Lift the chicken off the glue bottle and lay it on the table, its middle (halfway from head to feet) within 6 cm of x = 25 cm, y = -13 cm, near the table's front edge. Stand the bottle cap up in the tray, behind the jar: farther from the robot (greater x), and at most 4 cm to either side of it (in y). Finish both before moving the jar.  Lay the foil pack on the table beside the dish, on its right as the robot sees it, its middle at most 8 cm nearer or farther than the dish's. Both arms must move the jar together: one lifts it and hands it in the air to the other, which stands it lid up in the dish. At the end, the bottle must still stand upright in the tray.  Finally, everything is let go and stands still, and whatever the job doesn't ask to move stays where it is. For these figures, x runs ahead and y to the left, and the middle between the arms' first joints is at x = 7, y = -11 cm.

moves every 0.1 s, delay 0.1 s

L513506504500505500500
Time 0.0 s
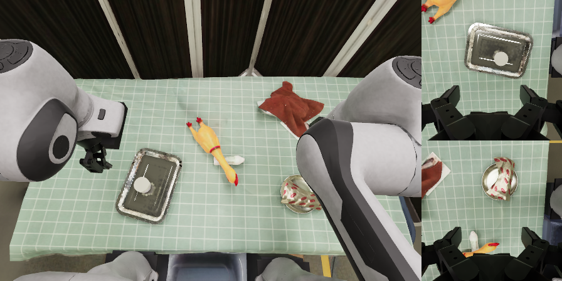C568 R563640295499600498494498400085e558555178 L437637302499600499494499400085e432554185

L526513507500509500500
L543521512500513500494
L547524514500515500494
L551525516500517499493
L553526516500518499500
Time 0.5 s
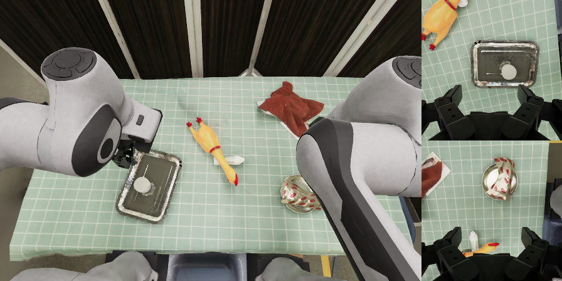C568 R563640295499600498494498400085e558555178 L455646306499600500472499404078e432551193

L555526517500518500495
L555526516500518500500
L555525517499518499495
L553525517499518499500
L553526517500518500495
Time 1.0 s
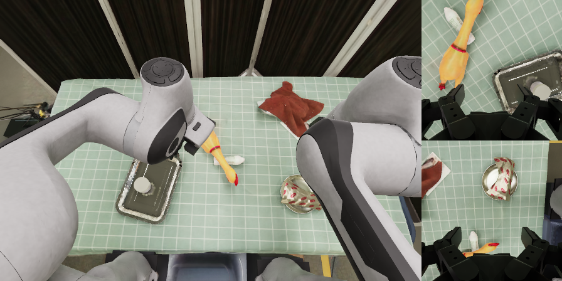C568 R563640295499600498494498400085e558555178 L484660314499600500441499420071e437546217

L553528516500518500500
L541531513500516500500
L531534512500513500500
L514531507500510500500
L506527503500509500500
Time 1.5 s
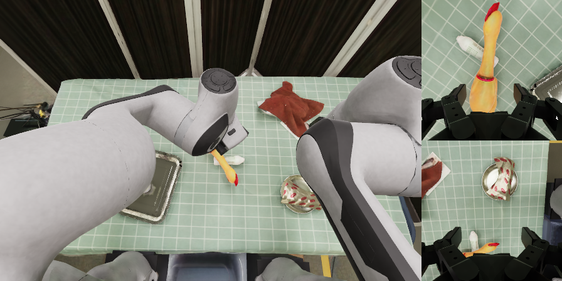C568 R563640295499600498494498400085e558555178 L505676321499600499420499440067e447549239

L499513502500505500500
L499503501
L500498501
hold
hold
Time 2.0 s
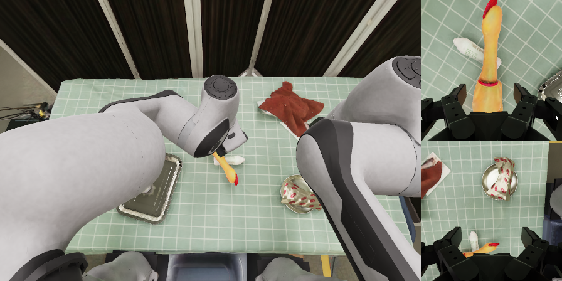C568 R563640295499600498494498400085e558555178 L506681321499600499416499445067e449551244

hold
L502514501500502500500
L503528502500504500500
L503541503501504500500
L501541503
L500530502
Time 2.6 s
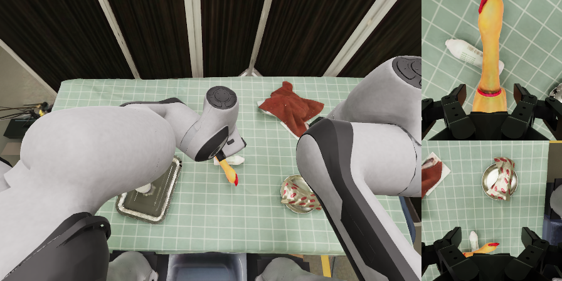C568 R563640295499600498494498400085e558555178 L506693321499600499414499449067e452554251

L500521501
L500509502
L500502502
L500499501500500500460
L500500500500500500460
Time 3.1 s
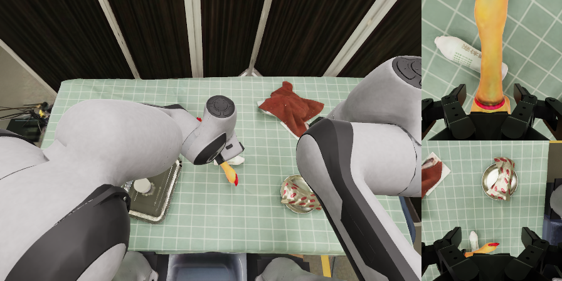C568 R563640295499600498494498400085e558555178 L506701322499600500414499449066e454558257

L500500500500500500460
L500500500500500500460
L500500500500500500460
L500500500500500500463
L500501500500500500470
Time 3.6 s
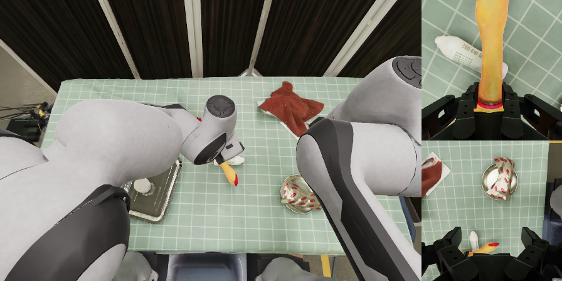C568 R563640295499600498494498400085e558555178 L506701322499600500414499449030e454558257

L500501500500500500470
L500489500500500500470
L500478500
L500465499500498500490
L499463497500496500490
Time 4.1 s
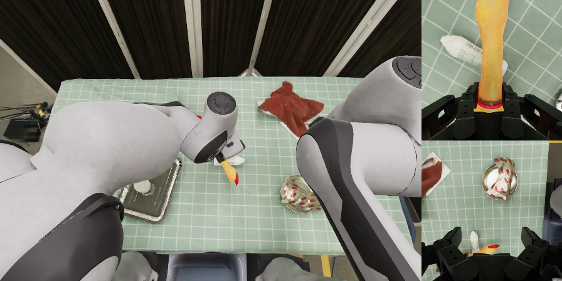C568 R563640295499600498494498400085e558555178 L507693322499600500414499448030e452555252

L500466488501488501490
L501468479502481502490
L502480461503476503490
L502491450503473503490
L501502444503472504490
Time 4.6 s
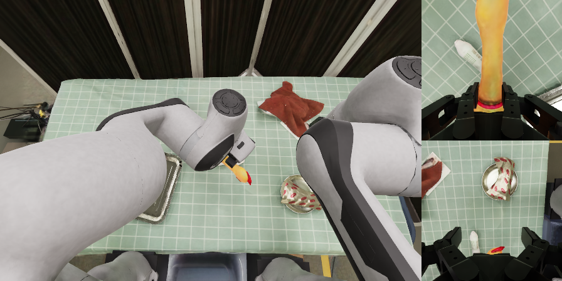C568 R563640295499600498494498400085e558555178 L507680311496600502435499424030e448549237

L502502447503473504490
L502500449502473505490
L502501448501472504490
L503502447501472504490
L503504447501473504490
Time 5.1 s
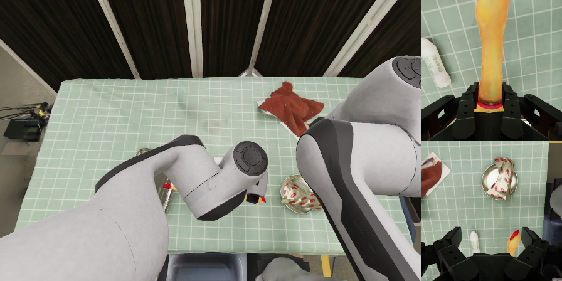C568 R563640295499600498494498400085e558555178 L508682282487599500482498402030e445547223

L502512455500476504490
L502518464500478503490
L501523483499485502490
L502523495500492501490
L501513503500497500490
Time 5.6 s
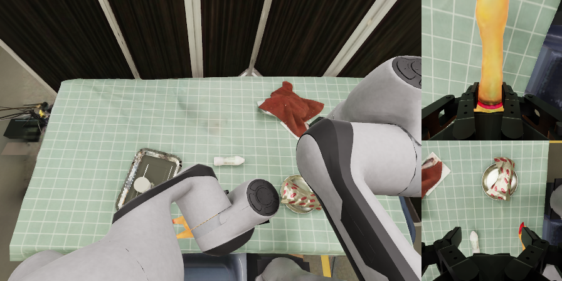C568 R563640295499600498494498400085e558555178 L509690264482598494520498402030e447547221

L501503502
L501496501
L500498500
hold
hold
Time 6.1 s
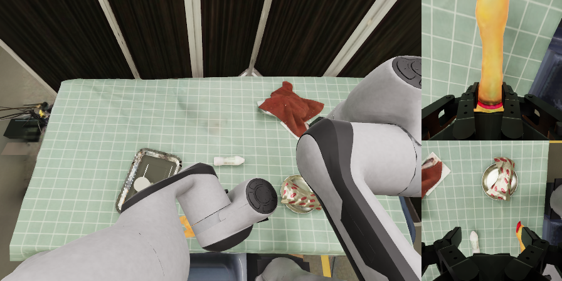C568 R563640295499600498494498400085e558555178 L509692264482598494521498402030e450548225

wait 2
L500509500
L500519499
L500527500
L500526501
L500516502
L500510502
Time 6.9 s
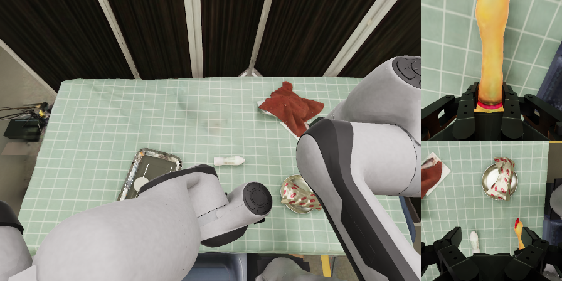C568 R563640295499600498494498400085e558555178 L509702264482598493521497402030e454550234

L500503502
hold
hold
hold
R513500500 L500500501500500501533
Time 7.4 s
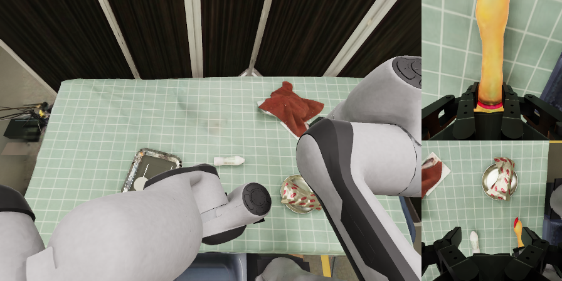C568 R563640295499600498494498400085e558555178 L509703264482598494521498402030e456551237

R526500500 L500500501500500501533
R539500500 L500499500500500500533
R541500501 L500499499500500500525
R541500501 L502488500500500500516
R541500501 L504477501500500500507
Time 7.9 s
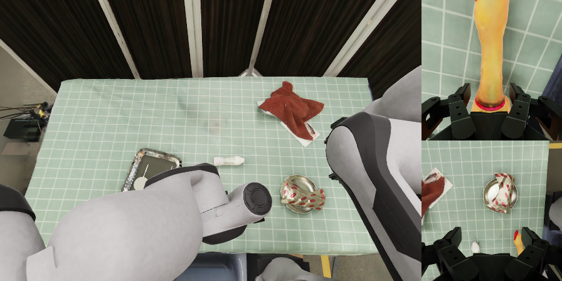C568 R578640295498600498494498400085e558554180 L509703264481598494521498402059e455550236

R541501501 L507461502500501503500
R542501501 L508455502499502505500
R541500501 L516458517498503508500
R539500500 L519464533498504509500
R531500500 L521485550497504511500
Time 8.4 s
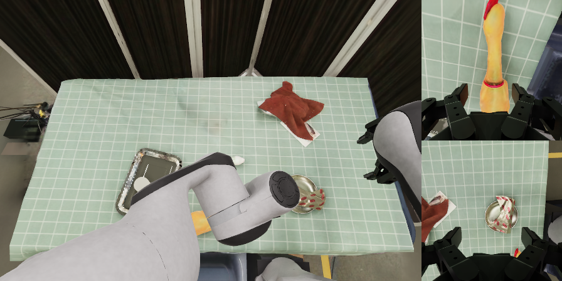C568 R600640295498600498494498400085e559551186 L514683269474596495518500402063e451549227

R525501500 L522499555498504511500
R512500501 L523507555498504511500
R504500501 L523503554499504510500
L522499554500504510500
L522501553500505510500
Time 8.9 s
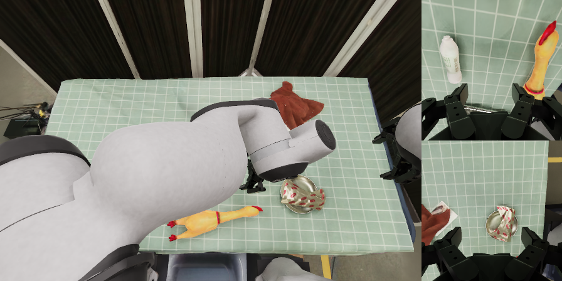C568 R608640295498600498494498400085e560550189 L525683297456590494511499401063e464560253

L519510545499504510500
L515515539499503508500
L506519521500502506500
L500519508500502505500
L498511499500502503500
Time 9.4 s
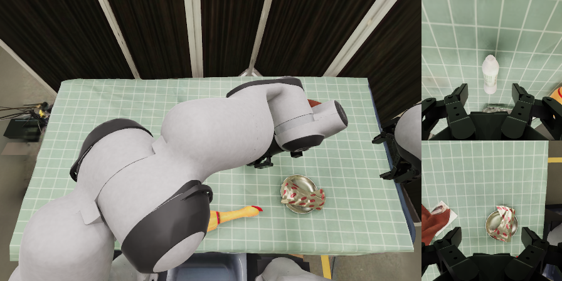C568 R608640295498600498494498400085e560550189 L531690316444582497505499400063e477576267

L500502501
L500496503
L499497501
hold
hold
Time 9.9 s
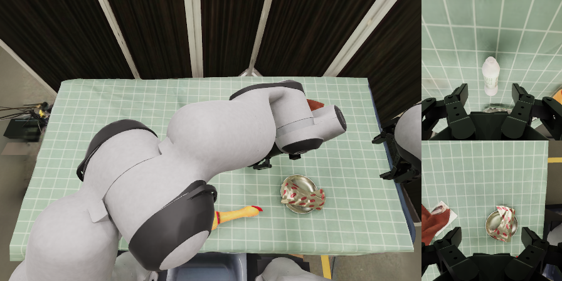C568 R608640295498600498494498400085e560550189 L531692316442581498504500400063e478577267

hold
hold
L493511500
L485522500
L478532500
L478532500
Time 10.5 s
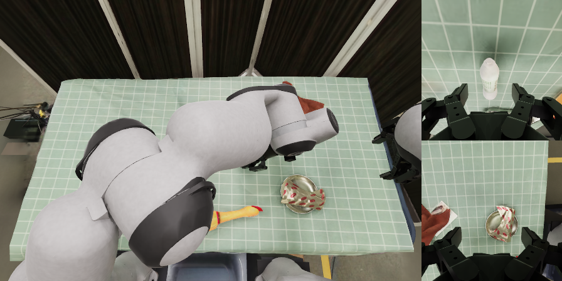C568 R608640295498600498494498400085e560550189 L527697315442581497504499400063e478578268

L484522500
L488516500
L494508501
L498503501
L500500501500500500460
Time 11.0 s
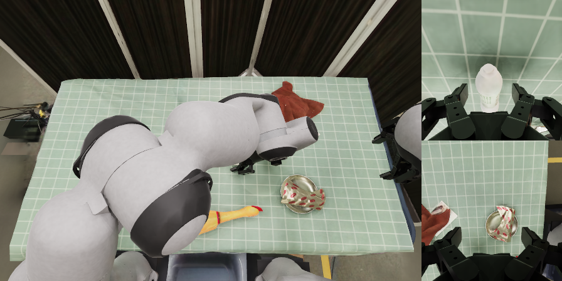C568 R608640295499600498494498400085e560550189 L520707315442582497504499400063e476579270

L500500501500500500460
L499501500500500500460
L500501500500500500460
L500501500500500500460
L500500500500500500467
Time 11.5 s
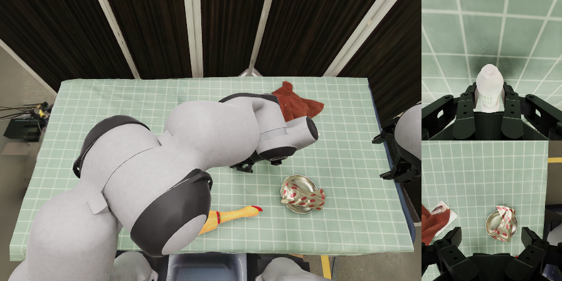C568 R608640295499600498494498400085e560550189 L520707315442582497504499400032e476579270

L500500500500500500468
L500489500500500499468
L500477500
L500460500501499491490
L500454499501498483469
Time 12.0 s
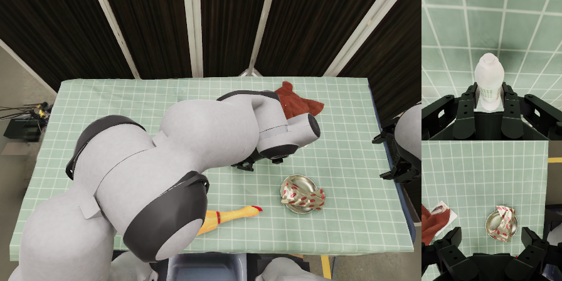C568 R608640295499600498494498400085e560550189 L521701316445583497504500400026e473575268

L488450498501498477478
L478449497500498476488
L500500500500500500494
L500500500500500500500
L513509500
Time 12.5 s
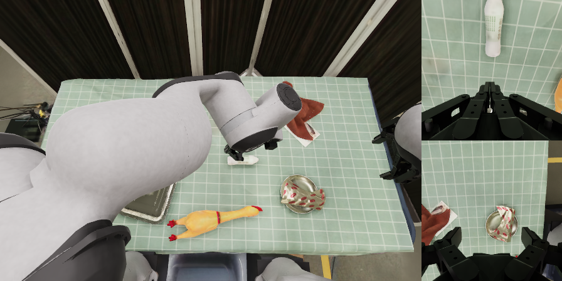C568 R608640295499600498494498400085e560550189 L518683316466594497506500400001e457556253

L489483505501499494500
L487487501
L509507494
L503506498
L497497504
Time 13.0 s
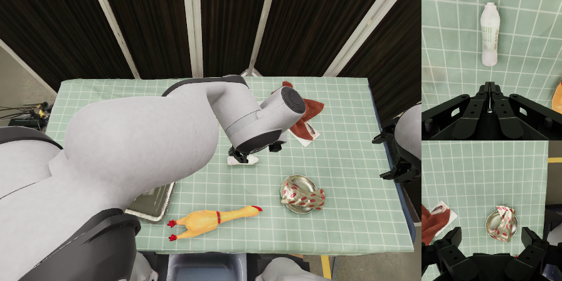C568 R608640295499600498494498400085e560550189 L518683316469595497507499400001e458558255

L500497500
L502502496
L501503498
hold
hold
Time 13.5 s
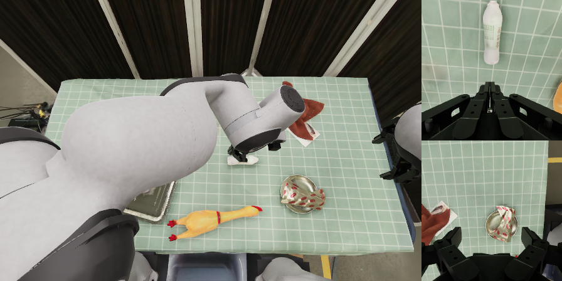C568 R608640295499600498494498400085e560550189 L518682316469595497507500400001e458558255

hold
hold
L511502501498501503540
L522505502496501507540
L534508505494502512540
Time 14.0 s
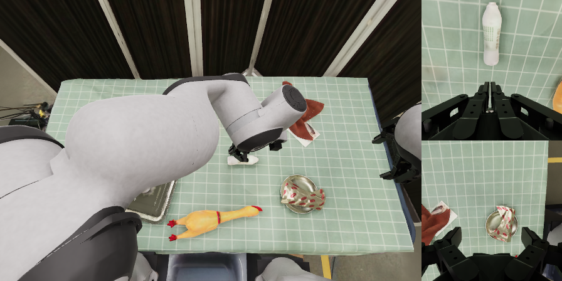C568 R608640295499600498494498400085e560550189 L520683316467594496506498400008e460560257

L537510507494502514540
L535508507494501514540
L533506507495501513533
L526503507496502510524
L521503506497502508515
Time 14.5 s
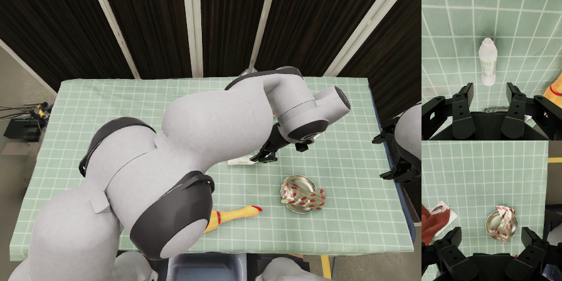C568 R608640295498600498494498400085e560550189 L538688318447584487504488401052e478580270

L509501504499500504506
L502499503
L498498502
L498499501
hold
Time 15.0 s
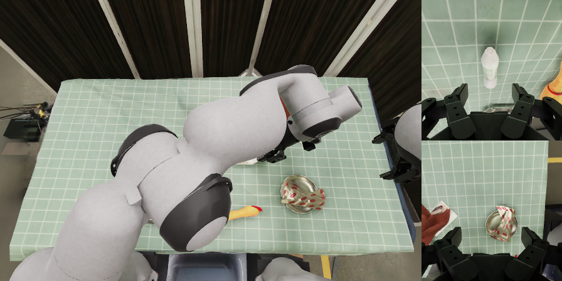C568 R608640295498600498494498400085e560550189 L542688319443581486504486401063e485589271

hold
hold
hold
L502509500
L505519499
L496529497
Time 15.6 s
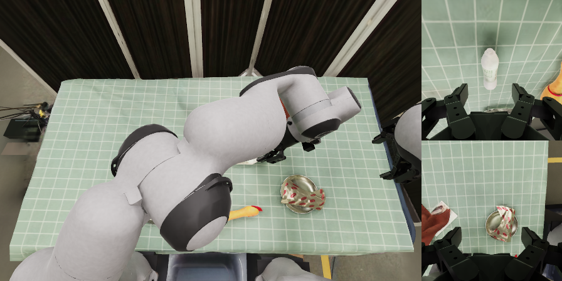C568 R608640295498600498494498400085e560550189 L542690319443581486504486401063e485589272

L487531496499501501500
L481525497
L483521498
L488515497
L491512497
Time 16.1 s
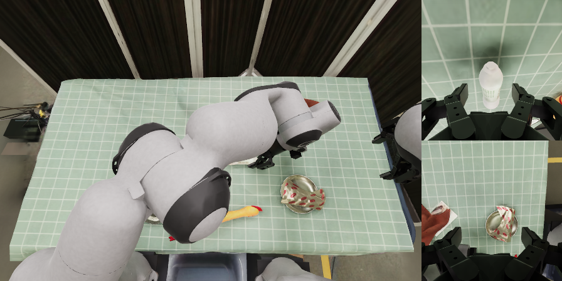C568 R608640295498600498494498400085e560550189 L535704317442580485504485401063e484591274

L496506499
L498502500
L500500500501500500460
L500500500501500500460
L499500500500500500460
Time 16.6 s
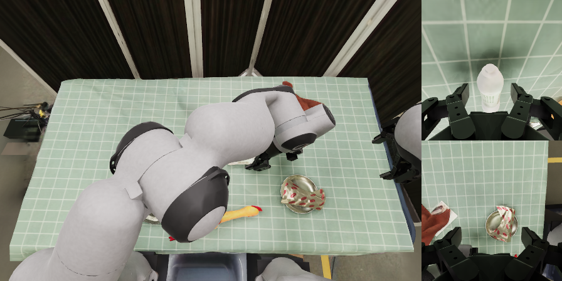C568 R608640295498600498494498400085e560550189 L534706316442580486504485401055e483591274

L499500500500500500460
L499500500500500500460
L500500499500500500467
L500500500500500500468
L500500500500500500468
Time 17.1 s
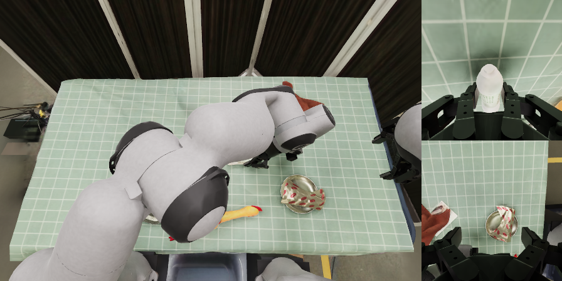C568 R608640295498600498494498400085e560550189 L534706316442580486504485401032e483590274

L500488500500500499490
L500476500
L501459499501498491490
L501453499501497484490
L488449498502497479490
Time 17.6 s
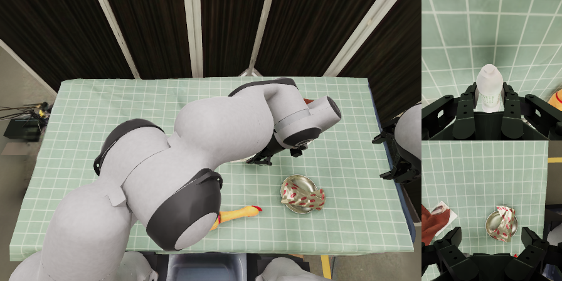C568 R608640295498600498494498400085e560550189 L535692317453587487504487401032e475578268

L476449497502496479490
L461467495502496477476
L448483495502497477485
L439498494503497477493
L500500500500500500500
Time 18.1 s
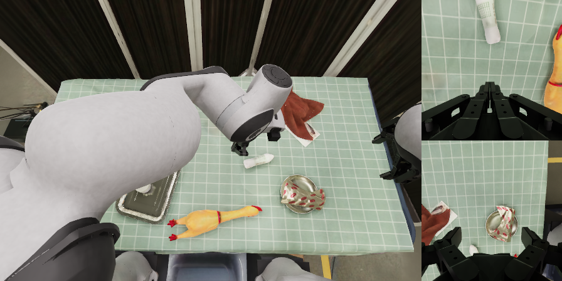C568 R608640295498600498494498400085e560550189 L517676316488599489506490401001e454555252

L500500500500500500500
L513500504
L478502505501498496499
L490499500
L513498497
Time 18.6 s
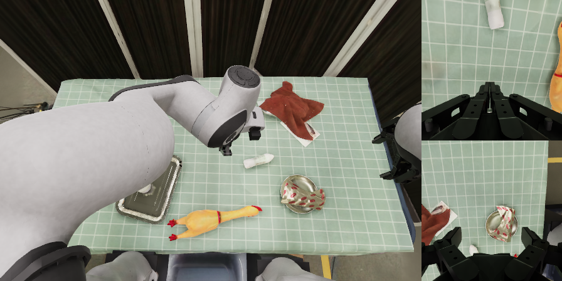C568 R608640295498600498494498400085e560550189 L511676317491599490506491401001e449552246

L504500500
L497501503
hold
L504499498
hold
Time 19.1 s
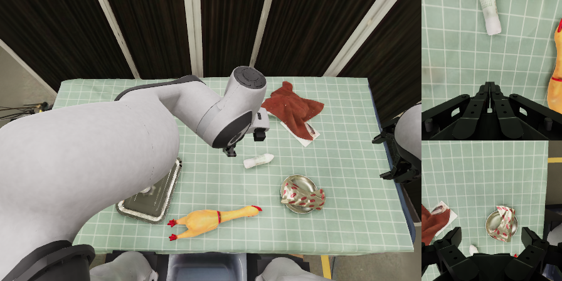C568 R608640295498600498494498400085e560550189 L513676316492599490506490401001e450552247

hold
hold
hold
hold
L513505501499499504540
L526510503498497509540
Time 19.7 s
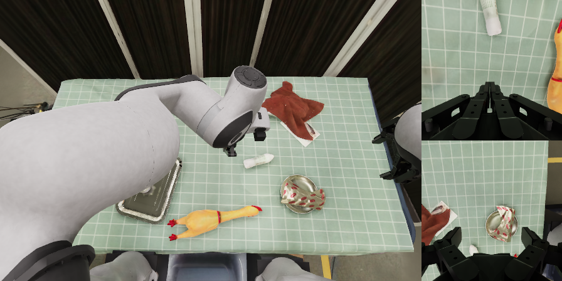C568 R608640295498600498494498400085e560550189 L514676316491599489507490401003e452554249

L544516505497496514540
L549517508497495517540
L551517509496494519540
L551516509495494518533
L533510507497496511524
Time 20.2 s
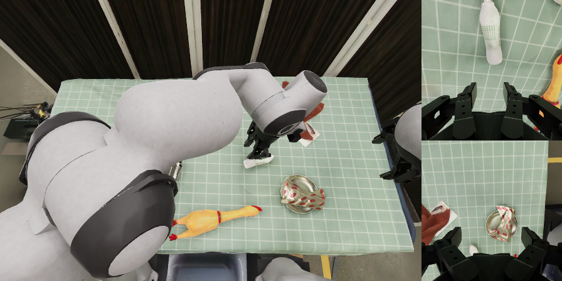C568 R608640295498600498494498400085e560550189 L538686317463591480519487403047e470574268

L528507507497496509515
L527505506497496510506
L527508504497497509500
L525511502498498507500
L517502505497498506500
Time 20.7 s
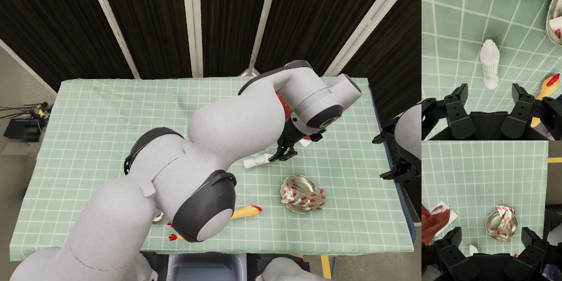C568 R608640295498600498494498400085e560550189 L551691319451584475526486404063e488598274

L513499506497498504500
L508504500
L502501499
L498496502
hold
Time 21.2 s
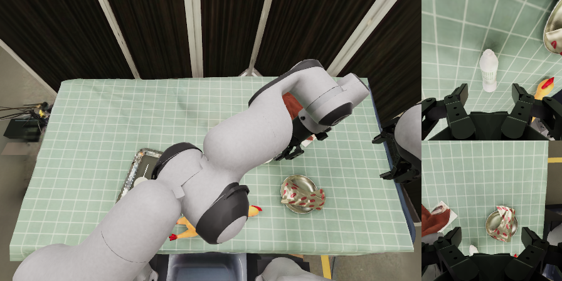C568 R608640295498600498494498400085e560550189 L554690321448581472529485405063e495612273

L501503499
hold
hold
hold
hold
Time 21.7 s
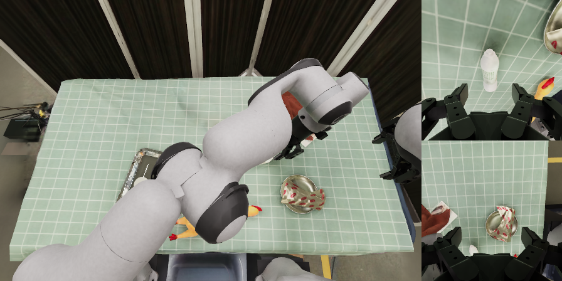C568 R608640295498600498494498400085e560550189 L555691320448581472529485405063e494611273

hold
L492511496
L485522493501500500500
L479531490
L480530490
L486523491
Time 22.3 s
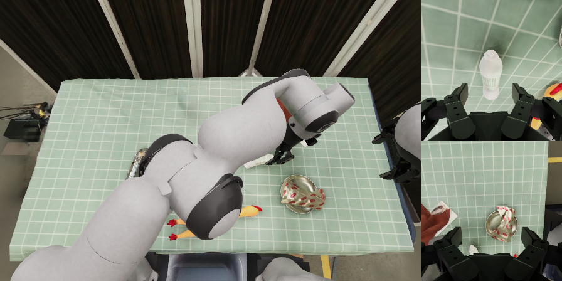C568 R608640295498600498494498400085e560550189 L548700318448581472529486405063e491604275

L490517493
L495507497
L498501499
L500499500501500500460
L500500500501500500460
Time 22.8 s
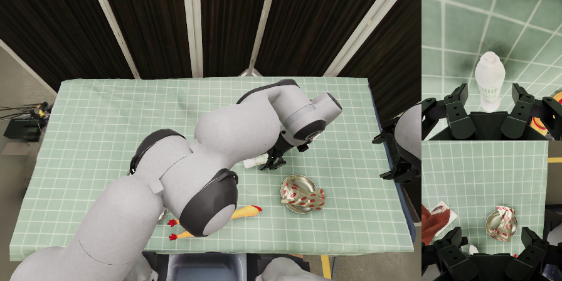C568 R608640295498600498494498400085e560550189 L545706315448581472529486405061e488601275

L500500500500500500460
L500500500500500500460
L500499500500500500460
L500499500500500500468
L500500500500500500472
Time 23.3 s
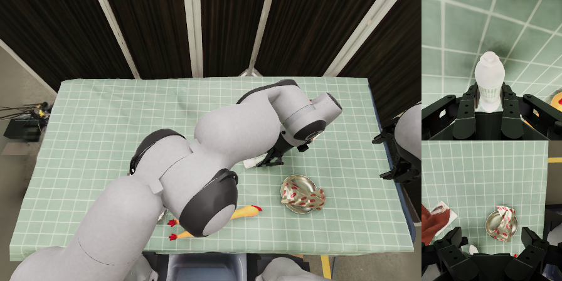C568 R608640295498600498494498400085e560550189 L545707315448581472529486405028e488600275

L500500500500500500472
L500488500500500499472
L500476500
L500459500503500493490
L500454499505500487490
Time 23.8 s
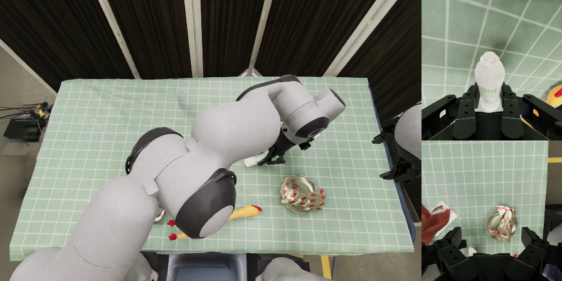C568 R608640295498600498494498400085e560550189 L545700316450582473529486405028e485595274

L488451497506500482490
L477451497506500481490
L460469497506500480490
L447485495506500480490
L439501494506500480490
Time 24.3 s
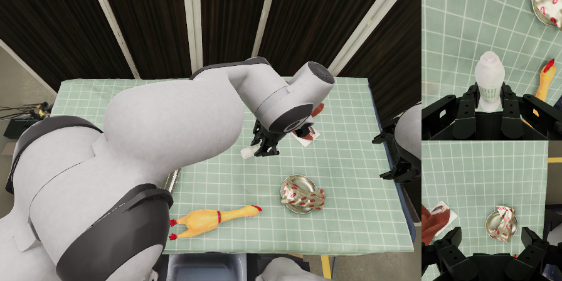C568 R608640295498600498494498400085e560550189 L535677316479596484524489404028e463564260

L441503496507500480490
L444501495507500480490
L444501495506500480490
L443501496506500480490
L443501497506500479490
